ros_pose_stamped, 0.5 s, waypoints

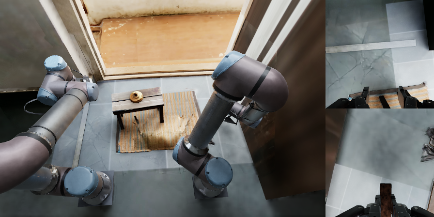R 423 -463 -102, 0 0 -100, -27 96 0, 18. L 419 362 142, 0 0 -100, 99 -14 0, 52. Camera -153 -41 1055, 49 -3 -87, -6 -100 0
right_pose: {position: {x: 0.4230, y: -0.4632, z: -0.1019}, orientation: {x: -0.137, y: 0.991, z: 0.001, w: 0.000}}
right_gripper: {position: 0.0182}
left_pose: {position: {x: 0.4194, y: 0.3623, z: 0.1423}, orientation: {x: 0.755, y: 0.655, z: 0.000, w: 0.000}}
left_gripper: {position: 0.0515}

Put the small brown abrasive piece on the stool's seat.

right_pose: {position: {x: 0.4219, y: -0.4624, z: 0.0861}, orientation: {x: -0.138, y: 0.990, z: -0.001, w: 0.001}}
right_gripper: {position: 0.0002}
left_pose: {position: {x: 0.4194, y: 0.3629, z: 0.1423}, orientation: {x: 0.753, y: 0.657, z: 0.000, w: 0.000}}
left_gripper: {position: 0.0517}
